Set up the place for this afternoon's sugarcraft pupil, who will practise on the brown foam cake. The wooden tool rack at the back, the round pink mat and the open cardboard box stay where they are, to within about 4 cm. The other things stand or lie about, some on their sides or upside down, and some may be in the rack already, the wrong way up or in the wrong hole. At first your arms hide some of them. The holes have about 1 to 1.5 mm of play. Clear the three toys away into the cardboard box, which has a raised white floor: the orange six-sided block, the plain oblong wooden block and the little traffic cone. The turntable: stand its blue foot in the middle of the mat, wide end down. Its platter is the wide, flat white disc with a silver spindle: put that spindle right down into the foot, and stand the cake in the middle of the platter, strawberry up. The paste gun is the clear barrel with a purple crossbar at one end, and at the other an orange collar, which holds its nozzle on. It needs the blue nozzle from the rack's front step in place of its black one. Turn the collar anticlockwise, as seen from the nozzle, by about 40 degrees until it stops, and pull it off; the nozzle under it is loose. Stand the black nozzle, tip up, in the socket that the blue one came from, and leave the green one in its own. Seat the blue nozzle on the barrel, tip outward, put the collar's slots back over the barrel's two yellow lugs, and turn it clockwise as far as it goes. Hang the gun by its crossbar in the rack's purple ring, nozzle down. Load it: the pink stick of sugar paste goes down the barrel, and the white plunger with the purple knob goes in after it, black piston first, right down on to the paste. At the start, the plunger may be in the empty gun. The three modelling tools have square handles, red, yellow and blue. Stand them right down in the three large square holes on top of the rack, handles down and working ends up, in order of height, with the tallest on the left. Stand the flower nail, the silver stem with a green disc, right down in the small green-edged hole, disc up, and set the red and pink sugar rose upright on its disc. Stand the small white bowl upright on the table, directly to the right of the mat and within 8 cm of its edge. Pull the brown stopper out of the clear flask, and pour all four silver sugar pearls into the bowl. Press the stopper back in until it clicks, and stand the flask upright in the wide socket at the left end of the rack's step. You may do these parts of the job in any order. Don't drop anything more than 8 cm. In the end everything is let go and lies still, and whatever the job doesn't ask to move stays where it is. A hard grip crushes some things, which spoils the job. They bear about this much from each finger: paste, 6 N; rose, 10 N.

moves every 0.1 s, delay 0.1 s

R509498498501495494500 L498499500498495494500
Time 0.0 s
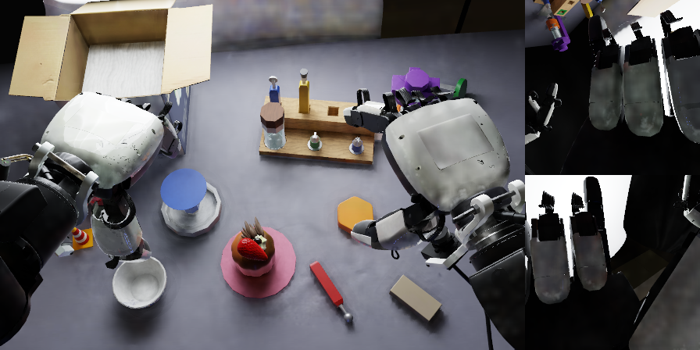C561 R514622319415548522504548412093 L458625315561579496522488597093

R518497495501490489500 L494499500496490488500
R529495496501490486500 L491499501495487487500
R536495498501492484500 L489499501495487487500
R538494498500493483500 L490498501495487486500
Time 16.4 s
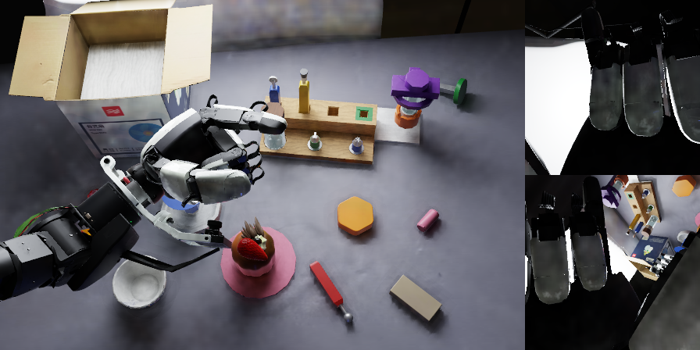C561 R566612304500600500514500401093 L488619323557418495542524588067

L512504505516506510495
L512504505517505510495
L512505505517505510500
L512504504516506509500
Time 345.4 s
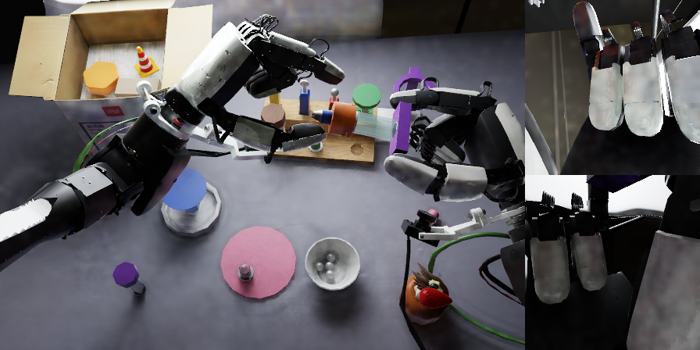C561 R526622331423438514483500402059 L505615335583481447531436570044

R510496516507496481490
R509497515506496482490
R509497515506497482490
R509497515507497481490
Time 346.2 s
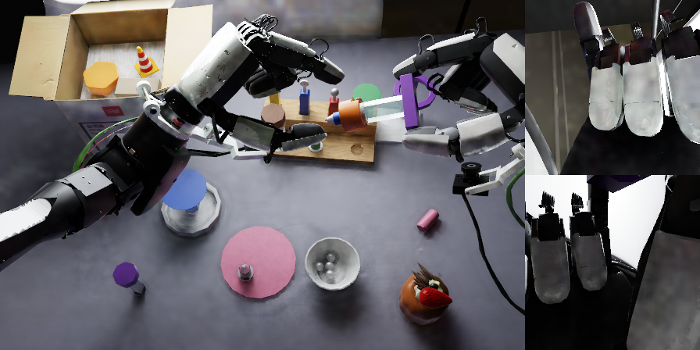C561 R529622339401484493504520402059 L505615336583481447531436570044

R509495516507497482490
R508494517506497483490
R507493517506497483490
R507493518507498483490
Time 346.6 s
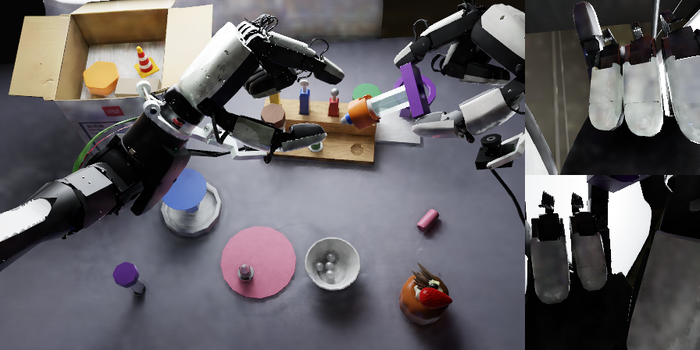C561 R531621343402512485518525405059 L505615336583481447531436570044

R507493517507498484490
R506493516506497484490
R505493517507497484490
R503492517507497484490
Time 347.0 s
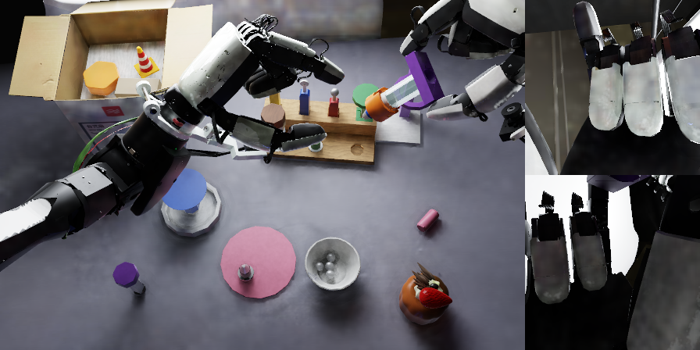C561 R534621348410539480531526408059 L505615336583481447531436570044

R501492516507496485490
R500492516507496485490
R499492515507496485490
R498492515508495484490
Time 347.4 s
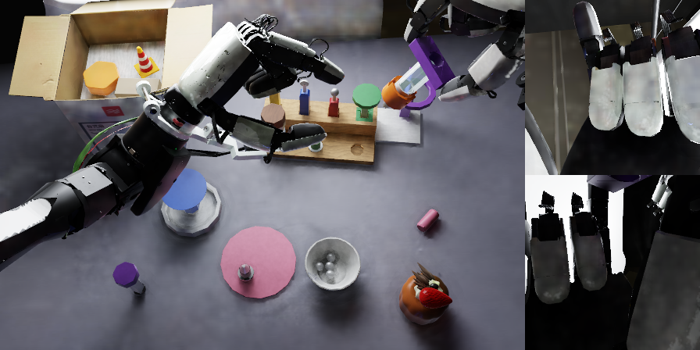C561 R537620352424561479543523413059 L505615336583481447531436570044

R497492514507495485490
R496493513507495484490
R496494513507494484490
R495493512506494484490
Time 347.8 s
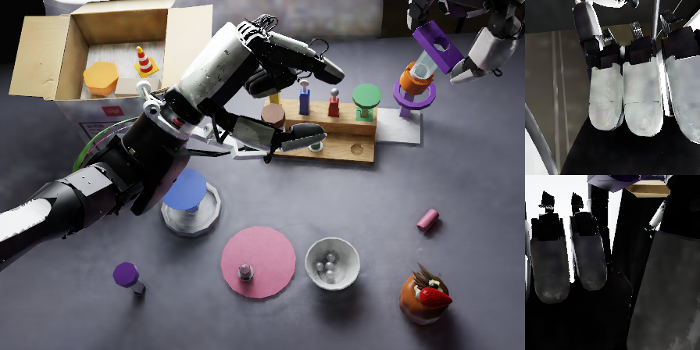C561 R539619357443580480554518418059 L505615336583481447531436570044

R495501508504496490490
R493507505503497496490
R496510503501499498490
R500511502
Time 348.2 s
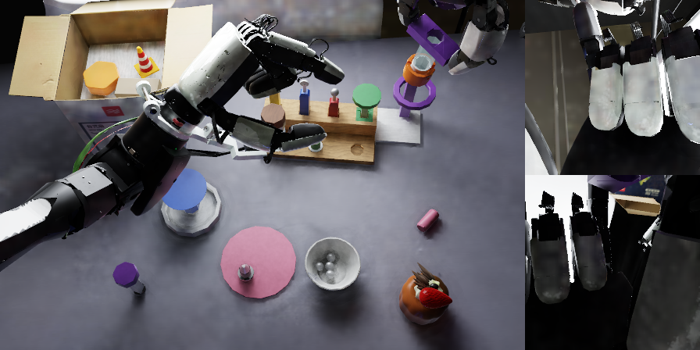C561 R537620359455587480561514422059 L505615336583481447531436570044

R500509502
R500509502
R500509502
R500509502
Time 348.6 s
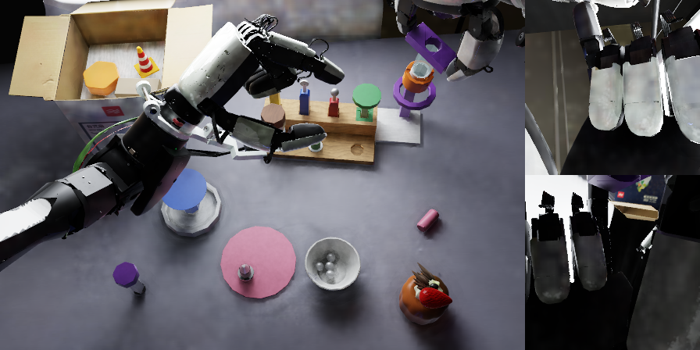C561 R538623359455587480561513422059 L505615336583481447531436570044

R500508502
R499505502
R499502502
R499501502
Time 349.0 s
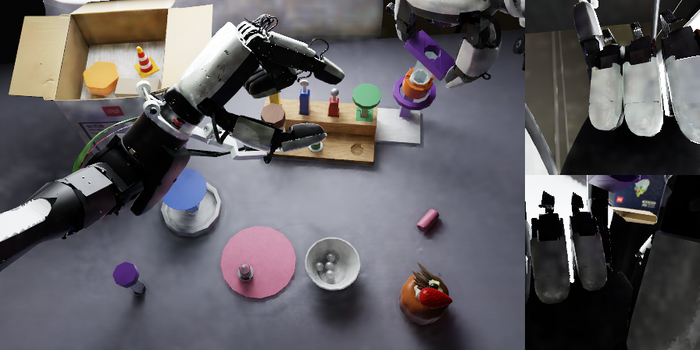C561 R538626359456587480561513422059 L505615336583481447531436570044

R499500502
R500500502
R500500502
R500501502
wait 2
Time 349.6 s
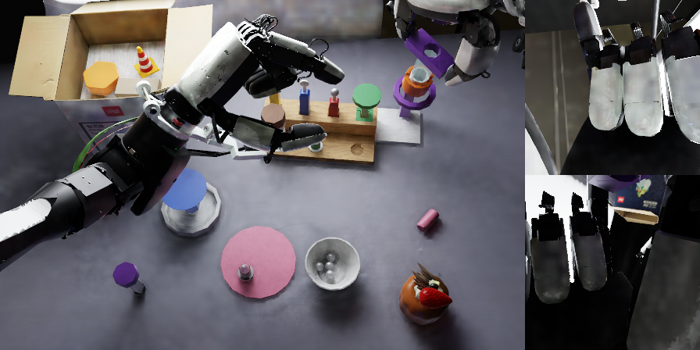C561 R538626360456588481561513422059 L505615336583481447531436570044

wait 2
R500502500501500500490
R500505499
R502506499501500499490
R502506499501500499490
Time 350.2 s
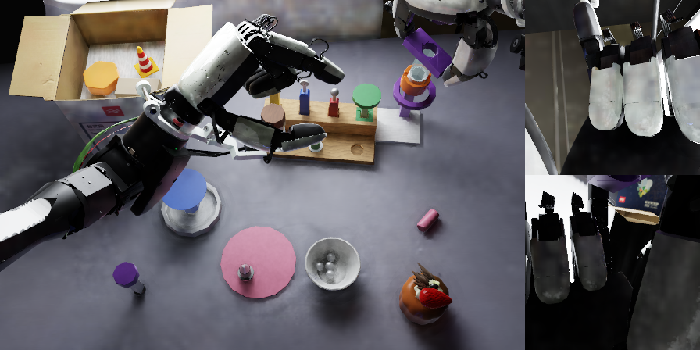C561 R537626360456588482561514422059 L505615336583481447531436570044

R502505500
R502505500
R502504498
R502503496
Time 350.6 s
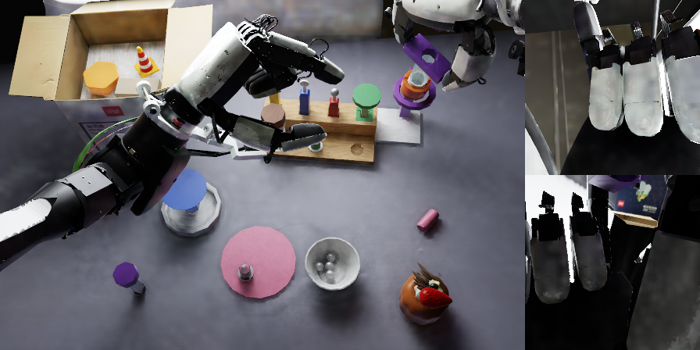C561 R538629360456588483561515422059 L505615336583481447531436570044

R503502495
R503501496
R502500499498500499490
R500500502496500498490
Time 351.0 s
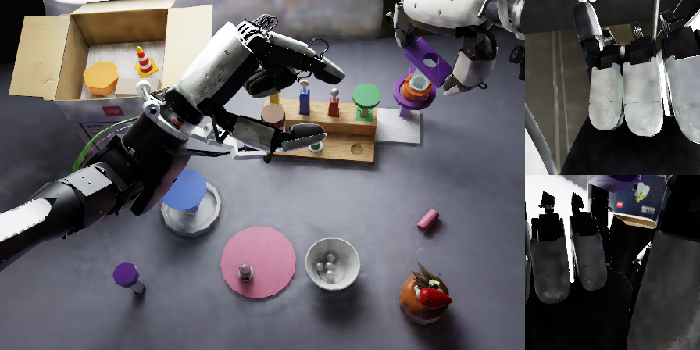C561 R538629359456588483560514421059 L505615336583481447531436570044

R499500503496500498490
R498501503496499498490
R498500503496499498490
R498500504496500498490
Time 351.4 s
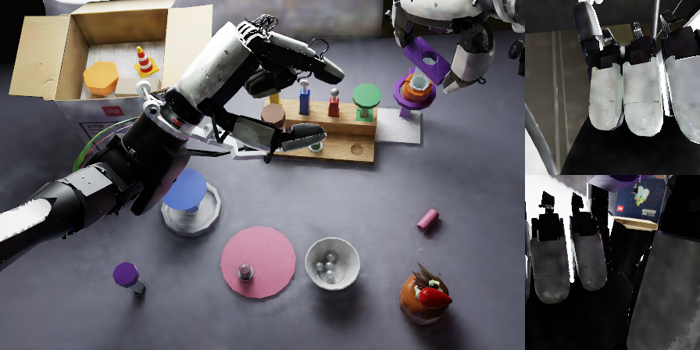C561 R538629360458588478560509421059 L505615336583481447531436570044

R498501504496500498490
R498502504496499498490
R498502504496499498490
R498502504496500498490
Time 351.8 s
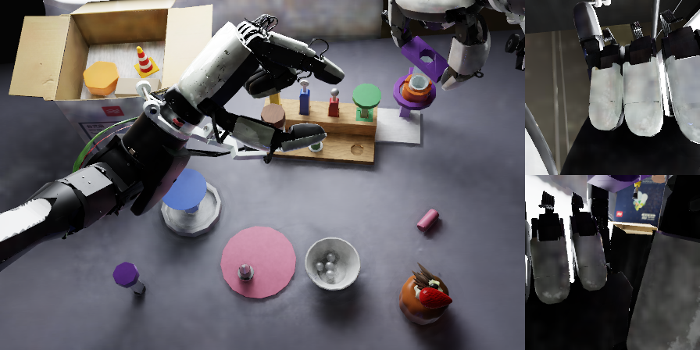C561 R538630361460588473561503420059 L505615336583481447531436570044

R498501502
hold
hold
hold
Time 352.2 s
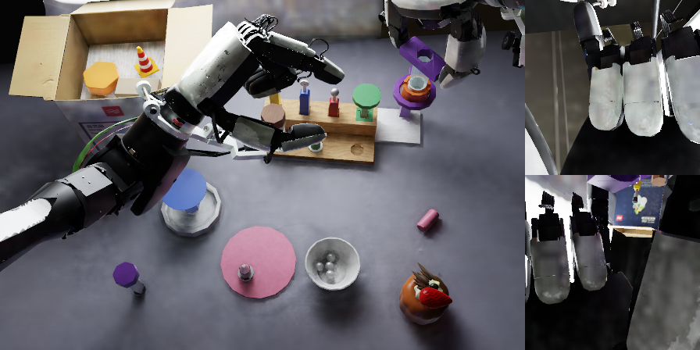C561 R537631362462587470561499421059 L505615336583481447531436570044

hold
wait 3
R500506500 L498504498501501508500
R501513501 L496508495501502515500
R501518501 L493509494502501519500
